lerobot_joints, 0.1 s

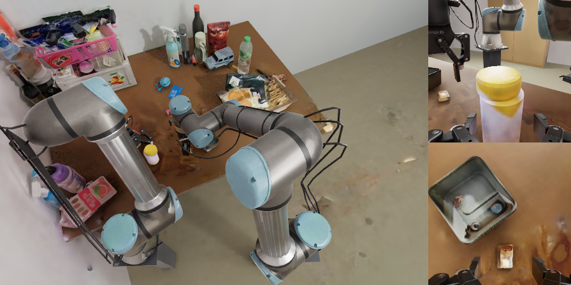R joints 123 -67 107 -130 -90 -53, 400 116 41, 0 0 -100, -100 5 0, 68. L joints -56 -122 -107 -108 72 -7, 359 287 45, -55 -75 -37, -81 59 0, 76. Camera -152 8 1055, 49 -1 -87, -2 -100 0
{"right_j1.pos": 123.3, "right_j2.pos": -66.9, "right_j3.pos": 107.0, "right_j4.pos": -130.0, "right_j5.pos": -90.1, "right_j6.pos": -53.4, "right_grip.pos": 78, "left_j1.pos": -55.8, "left_j2.pos": -121.9, "left_j3.pos": -107.2, "left_j4.pos": -108.0, "left_j5.pos": 71.7, "left_j6.pos": -7.4, "left_grip.pos": 86}

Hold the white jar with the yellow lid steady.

{"right_j1.pos": 123.3, "right_j2.pos": -66.9, "right_j3.pos": 107.0, "right_j4.pos": -130.0, "right_j5.pos": -90.1, "right_j6.pos": -53.4, "right_grip.pos": 78, "left_j1.pos": -56.0, "left_j2.pos": -121.5, "left_j3.pos": -107.8, "left_j4.pos": -107.7, "left_j5.pos": 71.6, "left_j6.pos": -7.6, "left_grip.pos": 85}
